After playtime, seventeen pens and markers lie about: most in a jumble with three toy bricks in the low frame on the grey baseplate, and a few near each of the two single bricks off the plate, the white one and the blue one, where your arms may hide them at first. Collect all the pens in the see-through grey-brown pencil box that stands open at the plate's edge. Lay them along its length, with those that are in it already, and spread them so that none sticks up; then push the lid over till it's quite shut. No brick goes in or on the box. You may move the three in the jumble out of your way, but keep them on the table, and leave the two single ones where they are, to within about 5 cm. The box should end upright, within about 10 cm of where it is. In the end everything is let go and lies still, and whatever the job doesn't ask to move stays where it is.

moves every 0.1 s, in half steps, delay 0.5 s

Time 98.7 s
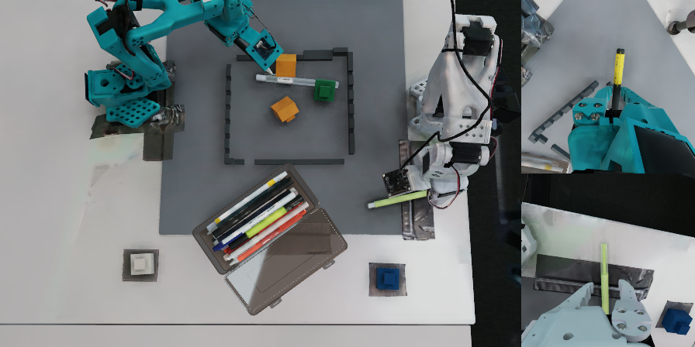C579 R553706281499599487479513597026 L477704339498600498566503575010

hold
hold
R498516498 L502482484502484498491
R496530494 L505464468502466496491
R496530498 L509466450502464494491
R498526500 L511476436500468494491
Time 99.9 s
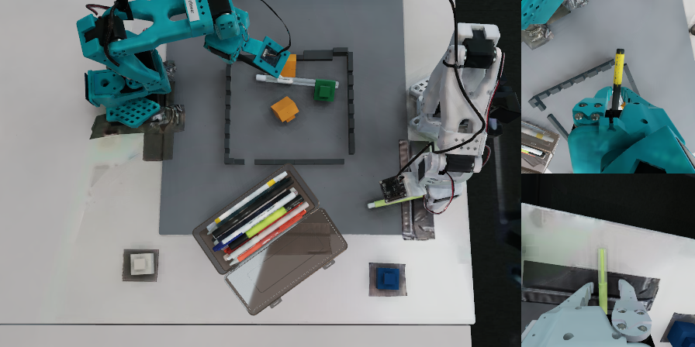C579 R553713280500599488478511597026 L479697328502600499544500590010

R498470498500500500491 L507504434490470498491
R498454494 L507504436490470498491
R498444492494500502491 L507504436490468500491
R500464492494500500491 L507502434488468500491
R500488494494500500491 L507504434488468502491
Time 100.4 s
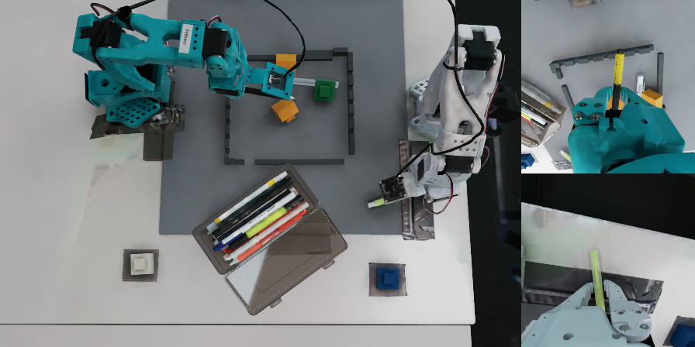C579 R553713281500600492478508597010 L482695312510599496512503599010

R500496498 L507504434488470504491
R500496496 L507504434488470504491
L507504432488468504491
L507506430486468506491
L505506430488468508491
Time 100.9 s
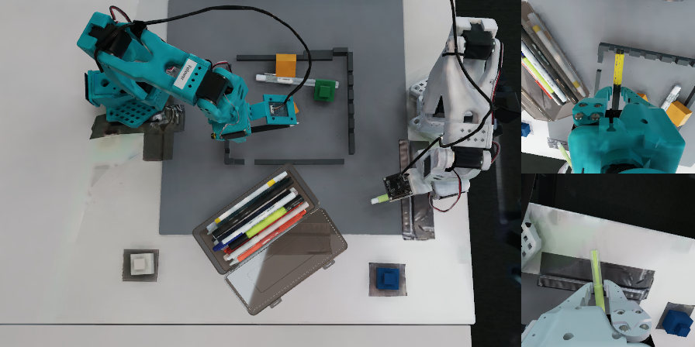C579 R553705281500600491478508597010 L484695297514598490483513598010

L505506428490470508491
L505512428490472510491
L505518434492474510491
L503518452494482508491
L500532472498490504491
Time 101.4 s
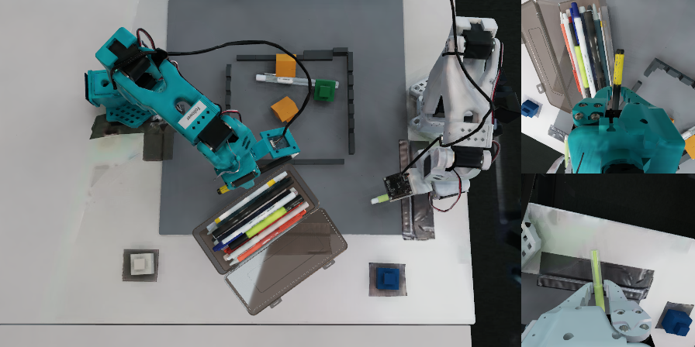C579 R553705281500600491478509597010 L487694278517597481451525583010

L498542484500494504491
L498540490500496504491
L496528498502498504514
L496514502502498504506
L496510502
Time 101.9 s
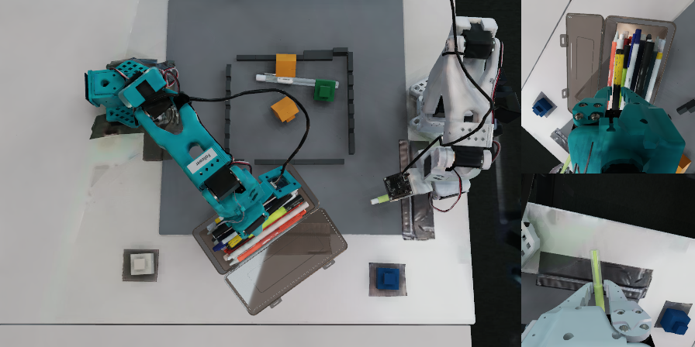C579 R553705280500600490478509597010 L489697264517595475435530570010

L496510500
L496510502
L496508500
L496508502
L498506500
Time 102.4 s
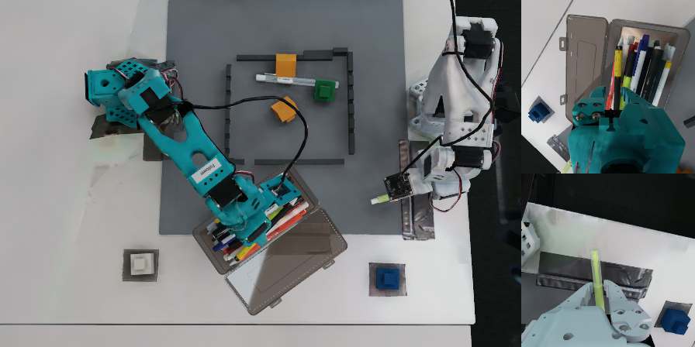C579 R553705280500600490478509597010 L489700262517595474434531569017

hold
L498490500
L498480500
L500478500
L502478498
